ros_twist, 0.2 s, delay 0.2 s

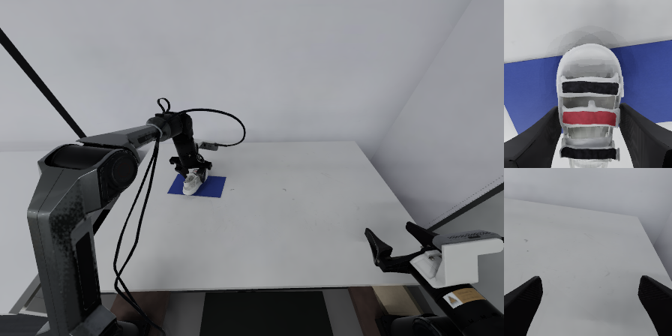R 173 -287 135, 95 5 -30, 8 -99 10, 88. L 429 230 46, -2 1 -100, -21 -98 0, 52. Camera -1 25 514, 71 0 -70, -1 -100 -1

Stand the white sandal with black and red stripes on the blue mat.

right_twist: {linear: {x: 0.000, y: 0.000, z: 0.000}, angular: {x: 0.00, y: 0.00, z: 0.00}}
right_gripper: {position: 0.088}
left_twist: {linear: {x: 0.000, y: 0.000, z: -0.022}, angular: {x: 0.00, y: 0.00, z: 0.00}}
left_gripper: {position: 0.011}
